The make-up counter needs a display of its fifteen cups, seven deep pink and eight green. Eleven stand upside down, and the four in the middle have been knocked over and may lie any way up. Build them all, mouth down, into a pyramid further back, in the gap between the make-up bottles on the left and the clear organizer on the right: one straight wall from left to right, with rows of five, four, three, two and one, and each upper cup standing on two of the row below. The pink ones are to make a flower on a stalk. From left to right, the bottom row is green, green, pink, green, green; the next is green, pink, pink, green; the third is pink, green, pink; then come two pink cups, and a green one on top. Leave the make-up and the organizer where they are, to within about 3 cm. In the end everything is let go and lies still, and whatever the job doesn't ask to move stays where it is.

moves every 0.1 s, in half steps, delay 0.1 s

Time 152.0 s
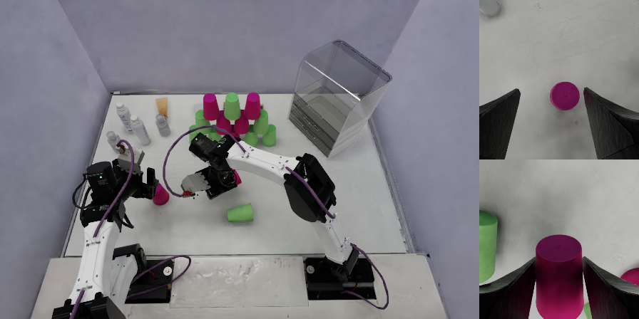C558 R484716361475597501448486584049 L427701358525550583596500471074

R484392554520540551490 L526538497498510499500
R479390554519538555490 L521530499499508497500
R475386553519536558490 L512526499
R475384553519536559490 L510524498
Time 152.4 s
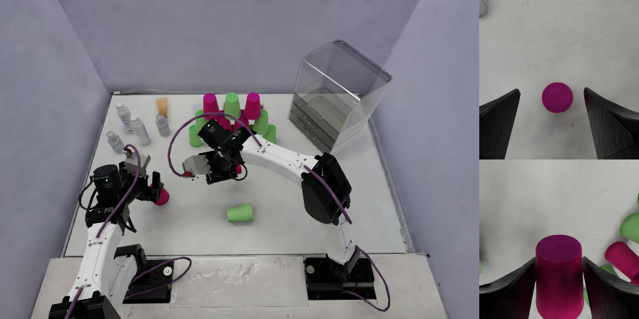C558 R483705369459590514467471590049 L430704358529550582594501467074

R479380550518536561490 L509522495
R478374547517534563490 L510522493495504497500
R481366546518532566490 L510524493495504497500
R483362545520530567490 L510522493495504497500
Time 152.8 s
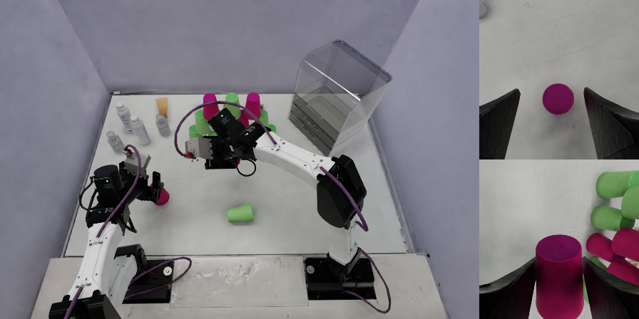C558 R482694376445579528490461591049 L430704358529549582594501467074

R487356542519528568490 L509514495
R490352540519526568490 L507504499
R492348536520524571490 L504498500
R498346532520522571490 L504496500
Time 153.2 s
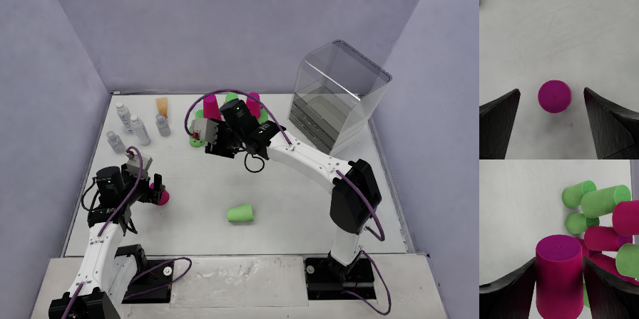C558 R482681382433562540513456589049 L431707358529551581594500466074

R497374521518516557490 L504498500
R500368520518514557490
R503364517519514559490
R506384511516510551490
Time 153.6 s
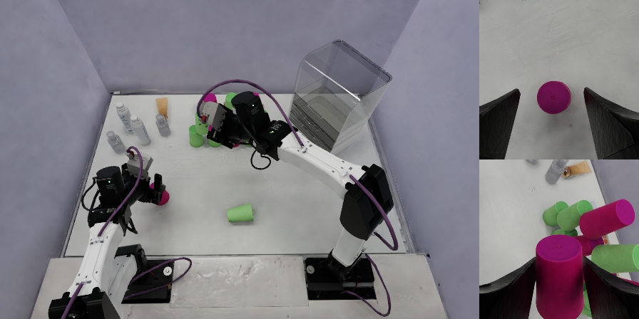C558 R482670386426545549530457585049 L431707358530551581594499465074

R515370511519512555490
R517356510520510560490
R515374505519508553490
R522364504520508556490
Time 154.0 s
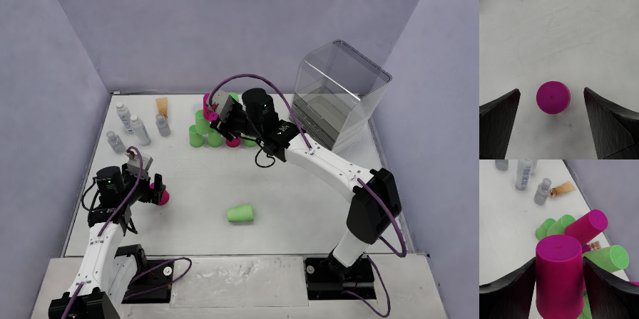C558 R484660388422530555543461581049 L431707358530551581594499465074

R526356501523508559490
R523374498520506551490
R533366496522506557490
R538358494522506561490
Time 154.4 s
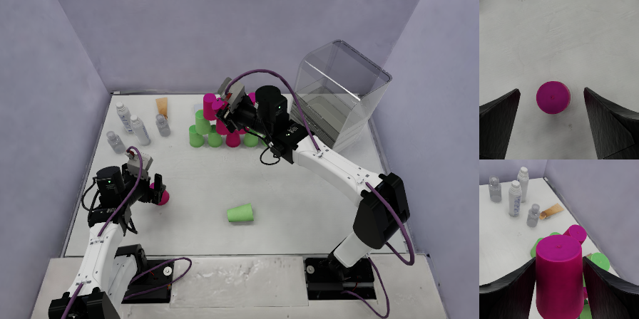C558 R486650391421513560553467578049 L431707358530551581594499465074

R549356494524508566490
R557348496526510572490
R563356503527510574490
R569366508525512574490
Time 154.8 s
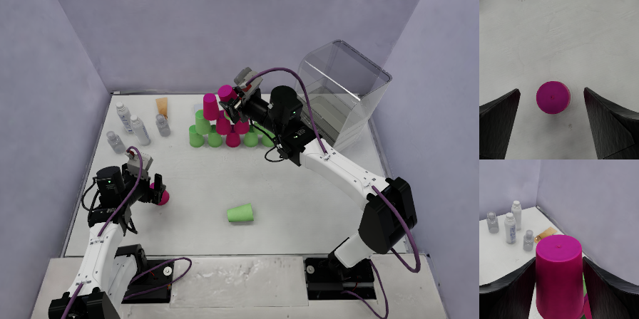C558 R491639393424493564564477574049 L431707358530551581594499465074

R565406526521518565490
R563440540515522553490
R553468547510522544490
R542506557503524532490
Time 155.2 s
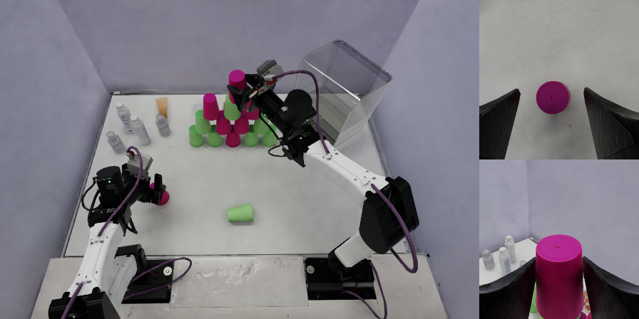C558 R498631398432472568573489568049 L431707358530551581594499465074

R536536561497524521490
R531542556495524515490
R529526542499520513490
R530518534501518512490
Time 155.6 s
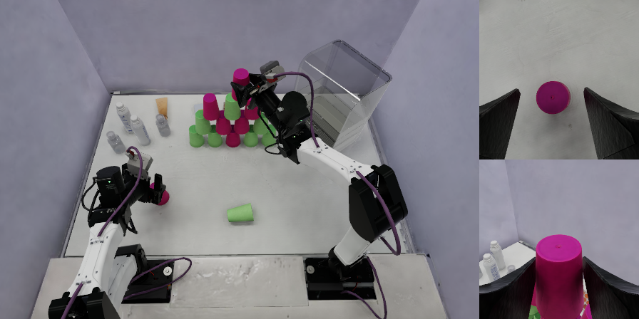C558 R501639407440473575579496561049 L431707358530551581594499465074

R528508526502516510490
R525506523505514509490
R524506520503514508490
R521502516506512507490
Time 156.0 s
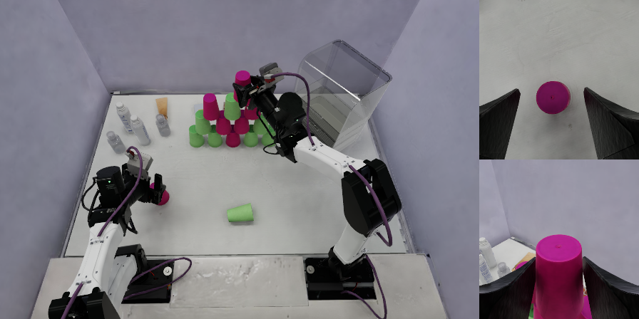C558 R502645411444476579582497557049 L431707358530551581594499465074

R522496515506512507490
R522488510507510508490
R522486510507510508490
R520486509507510508490
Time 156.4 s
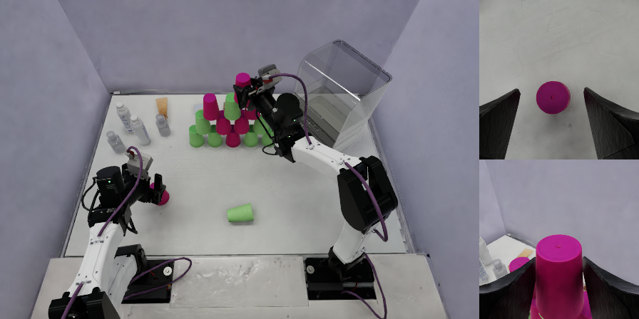C558 R502648413446478581583498555049 L431707358530551581594499465074

R520488509507510508490
R520488509507510508490
R519482507508508506490
R518476504510508507490
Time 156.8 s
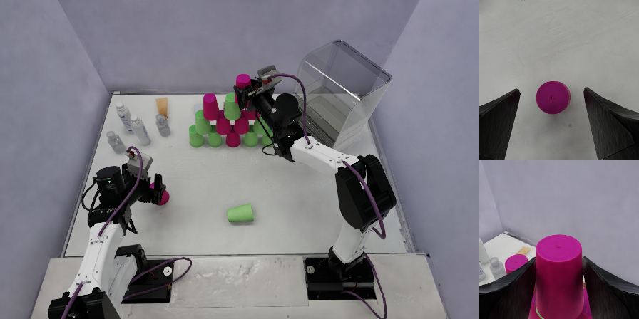C558 R502651415447480582584498554049 L431707358530551581594499465074

R519472502510508507490
R519472502510508507490
R517472501510506507490
R517472501510506507490
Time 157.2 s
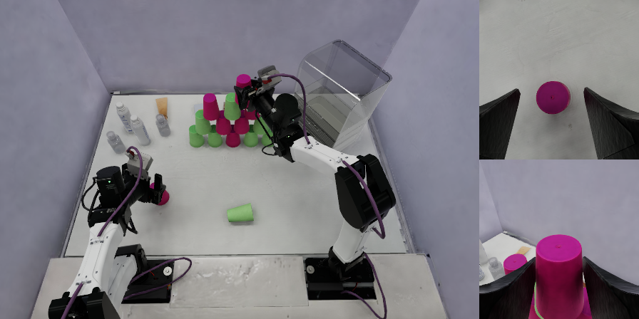C558 R503651415447480582584498554049 L431707358530551581594499465074

R515474500510506507490
R512478499508504506490
R508484497506502505490
R504494495
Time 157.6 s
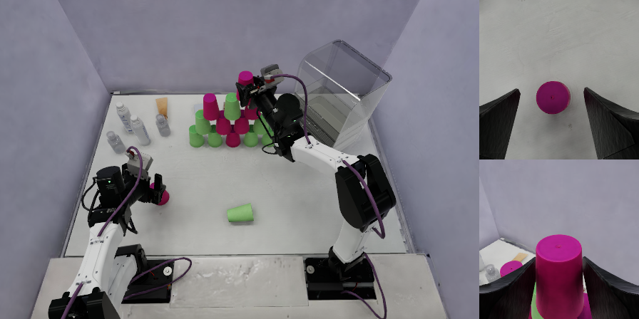C558 R504648416450475583586499551049 L431707358530551581594499465074

R502500496
R502502496
hold
hold
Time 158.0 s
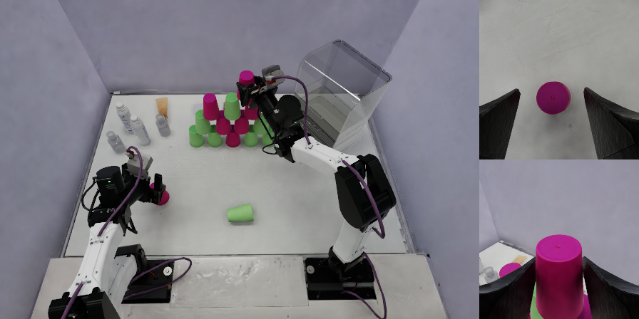C558 R505648415450474583586499551049 L431707358530550581594499465074

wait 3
R493498506 L500510500
R489498515 L500518500
R485502524498500499490 L500534500
R479504530 L500546500
R479506530 L499546497
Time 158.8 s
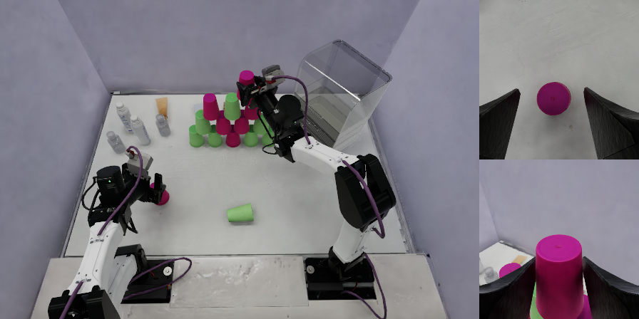C558 R504647416451473583586499551049 L431707358530550581594499465074

R481520526 L500546496
R485526524495500497490 L501538498
R485524522 L501538498
R486522520 L500540496
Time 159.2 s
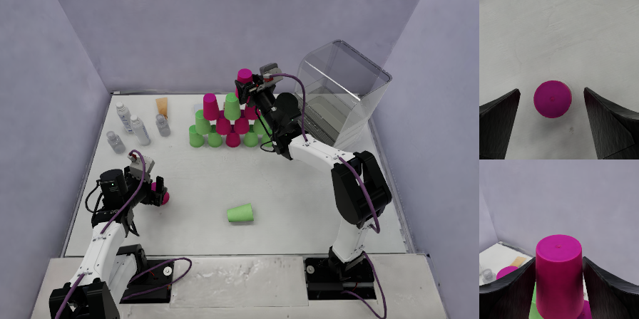C558 R503649418450474583586499551049 L431712358531551580594499465074

R488520516 L499534497
R489516515 L498532499
R490514513 L499526497
R490516513 L500526496
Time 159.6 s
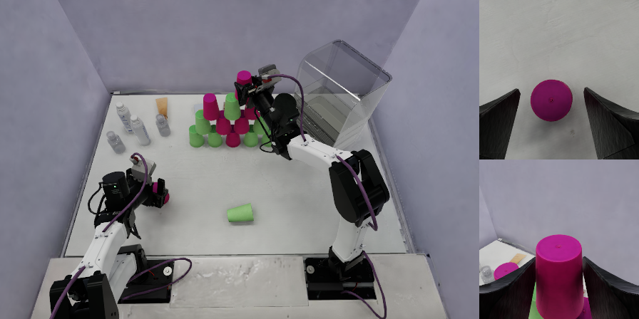C558 R503651419450475583586499551049 L431716358531551580594499465074

R490520513 L499524493
R490520511 L499526493
R490522511 L500528491
R490522511 L500524491
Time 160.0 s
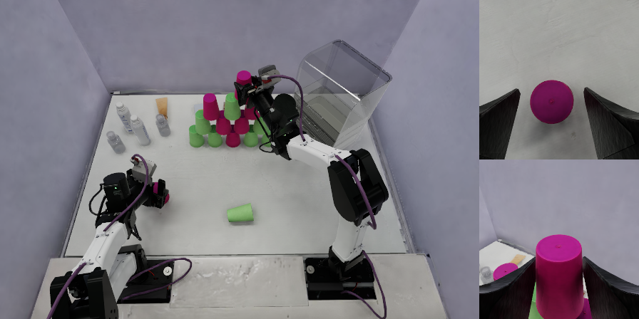C558 R503651419450474583586499551049 L431717358531550581594499465074

R491522509 L500520491
R490524511 L500518491
R491524509 L500518491
R491524509 L501520489
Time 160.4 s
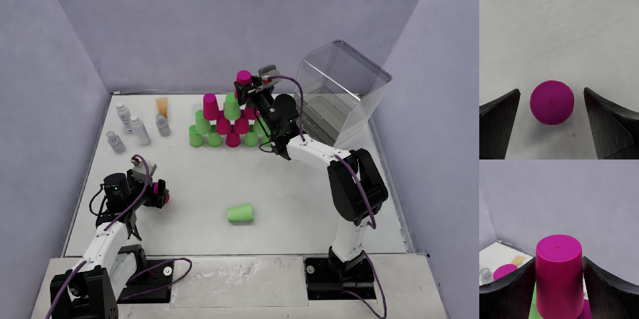C558 R503651419451474583586499551049 L431717359531550581594499465074

R491522509 L500518491
R493512506 L500510496
R497498501
R498492499
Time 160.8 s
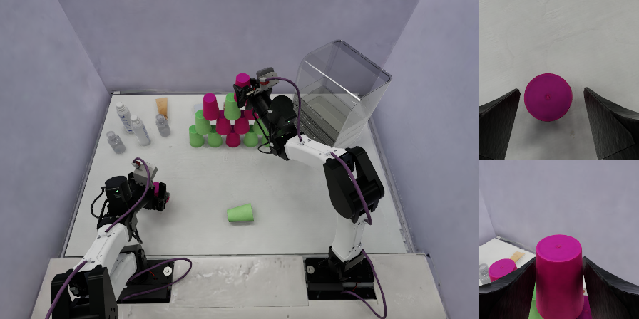C558 R502655420450476583586499551049 L432720357531551581594499465074

R500492500
R500492500
R500492500
R500492500
R500492500
R500492500
R500492500
R500492500
R500492500502500501530 L498502499500498500460
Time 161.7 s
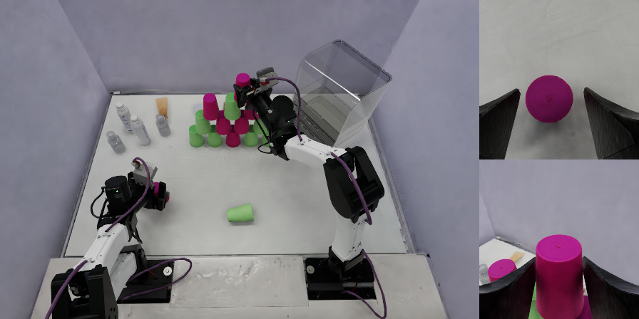C558 R502655421451476583586499551049 L431719358531550581594499465074

R500494500502500501530 L498502499500498500460
R498496499500500500528 L498500499500500500460
L500500500500500500460
L500500500500500500460
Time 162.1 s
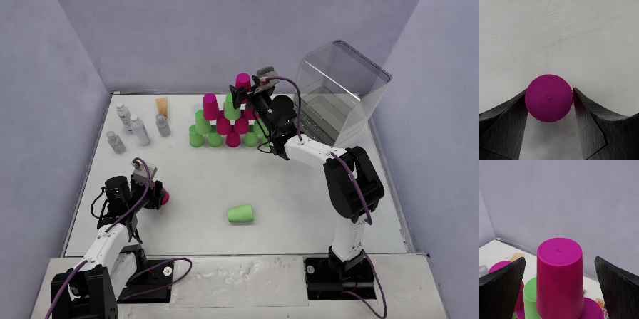C558 R502654421451475583586499551078 L431720357530550581594499466049

L500500500500500500460
hold
R505496494 L500496500
R508488488 L500492500
R518470471 L500480500
R526450453 L500470500
R535430424496498494500 L502448510
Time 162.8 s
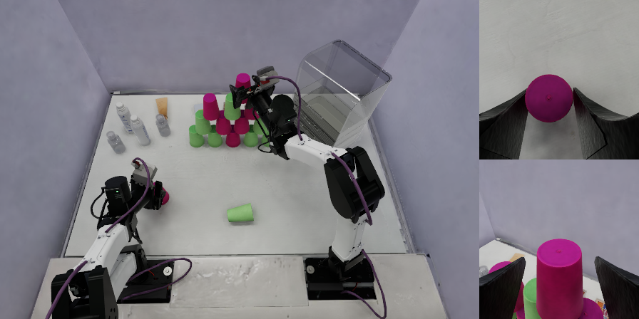C558 R502653420451475583586499551078 L431720357530551581594499466049

R539424401493496490500 L504428524
R515472406484492477500 L508406539
R489532420474488466500 L510400544500502500490
R469580448469488461500 L509426533
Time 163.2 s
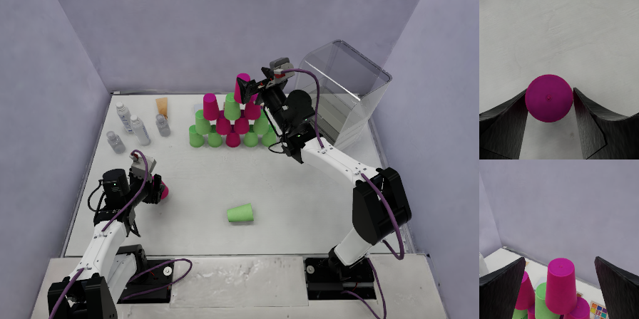C558 R508634408450472582586498551078 L432710360531549581594500465049

R459624465464486454500 L510432531494500499490
R461626466465484453500 L513432528494500499490
R464606463471484458500 L514430531
R463600456473480459500 L515416538
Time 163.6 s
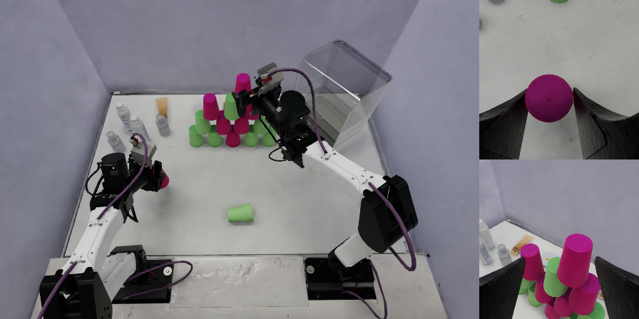C558 R503645403444491582583491555078 L434701366532551580593499463049

R461592451477478460500 L515416538497500501490
R466580455479478464500 L515424534
R464576450479478464500 L517420534
R465576448480476462500 L520420533
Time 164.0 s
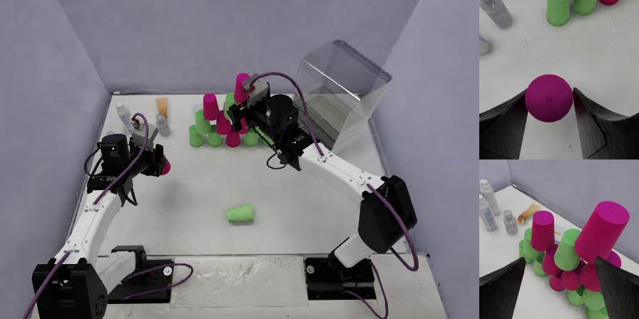C558 R499656398438510578577485562078 L437689372533550580593500462049

R467572452481478465500 L521426530
R469582448479476464500 L524422533498500499490
R470590446478474461500 L524420533
R473588450479476464500 L521428530
